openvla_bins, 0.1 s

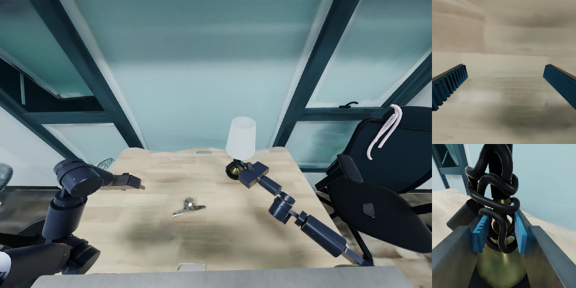R 134 116 745, -59 -40 70, 80 -40 45, 25. L -423 227 619, 2 51 86, 100 -4 0, 92. Base. Camera 714, -2 -75 -66

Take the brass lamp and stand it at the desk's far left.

118 128 125 127 123 124 0 143 122 134 139 139 128 193 128 128 128
